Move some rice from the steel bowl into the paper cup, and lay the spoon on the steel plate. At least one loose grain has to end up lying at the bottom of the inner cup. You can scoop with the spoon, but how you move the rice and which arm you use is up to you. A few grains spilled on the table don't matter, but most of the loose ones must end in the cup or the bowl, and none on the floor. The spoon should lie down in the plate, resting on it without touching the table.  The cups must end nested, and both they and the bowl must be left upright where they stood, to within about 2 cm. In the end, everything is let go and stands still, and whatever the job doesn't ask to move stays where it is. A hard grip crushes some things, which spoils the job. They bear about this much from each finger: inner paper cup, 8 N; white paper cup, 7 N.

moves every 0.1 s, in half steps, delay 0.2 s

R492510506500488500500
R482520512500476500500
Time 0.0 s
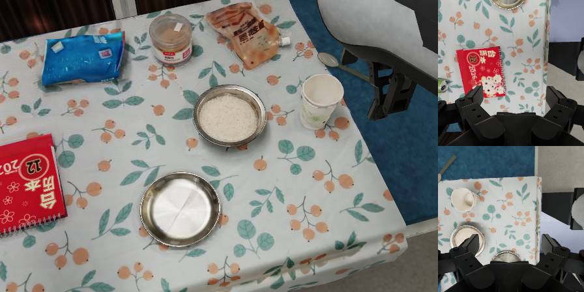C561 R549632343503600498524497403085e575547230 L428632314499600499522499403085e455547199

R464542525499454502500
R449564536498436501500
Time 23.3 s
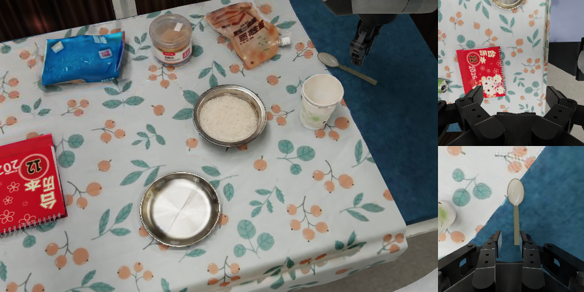C561 R573689406503600499553500585026e567555314 L427632314499600499522499403085e455547199

R496516515502498507500
R495510509
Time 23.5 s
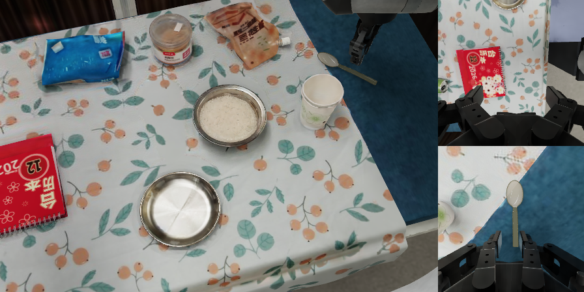C561 R573690407502600499552500585026e568556315 L427632314499600499522499403085e455547199

R495504505
R495500503
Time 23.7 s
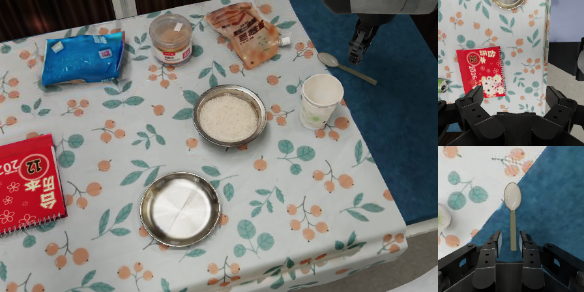C561 R573692408501600499552500586026e568557316 L427632314499600499522499403085e455547199

R495498503
R496498501
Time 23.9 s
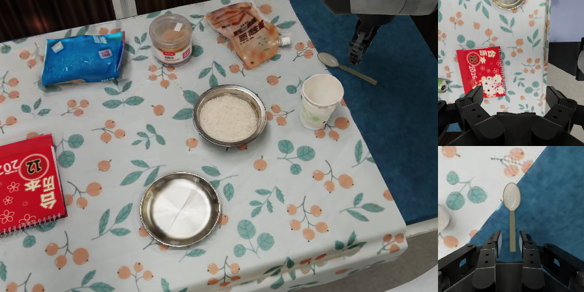C561 R573692408501600499552500586026e568557316 L427632314499600499522499403085e455547199

R496498501
R496498501
R496498501
R496498501
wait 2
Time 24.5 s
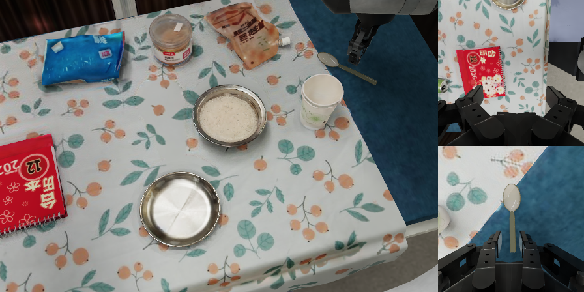C561 R573692409500600500552500586026e568557316 L427632314499600499522499403085e455547199

hold
hold
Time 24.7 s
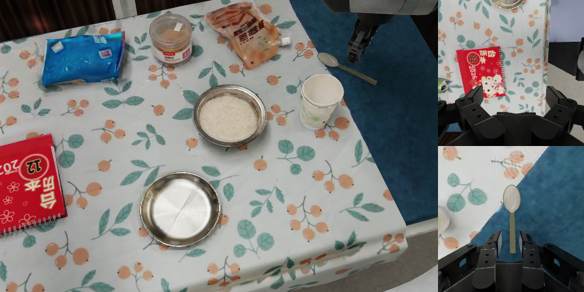C561 R572692409500600500552500586026e568557316 L427632314499600499522499403085e455547199

R502520501
R503536503500498500500
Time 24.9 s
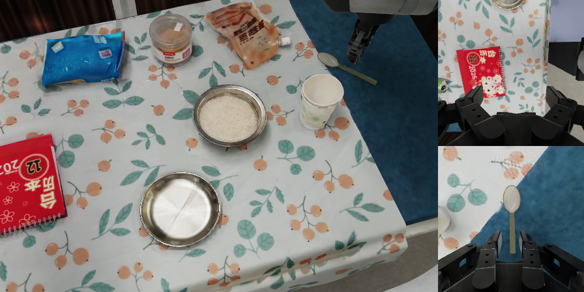C561 R572692409500600500552500586026e568557317 L427632314499600499522499403085e455547199

R503538503
R503544503498496499500
R501542504
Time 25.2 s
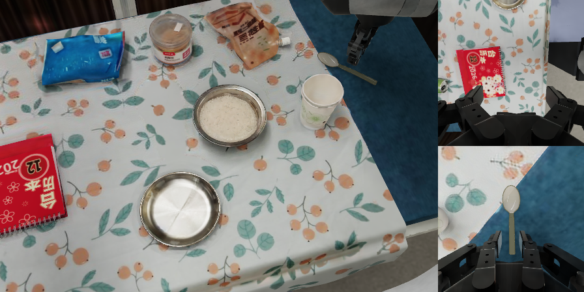C561 R573694409499600500551500586026e568558318 L427632314499600499522499403085e455547199

R500536508
R500528508
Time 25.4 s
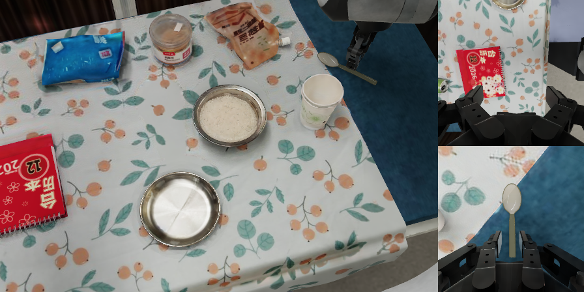C561 R573697408499600500551501586026e569560319 L427632314499600499522499403085e455547199

R502524507501498498500
R502522507
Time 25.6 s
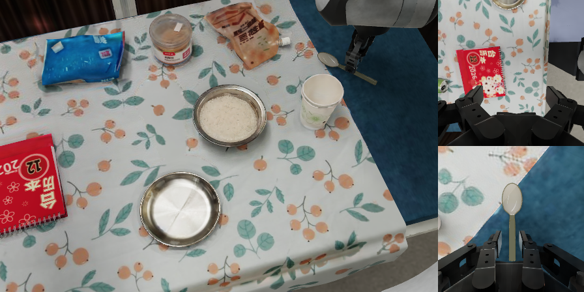C561 R573700409499600499550501586026e569561321 L427632314499600499522499403085e455547199

R501522504
R501516504
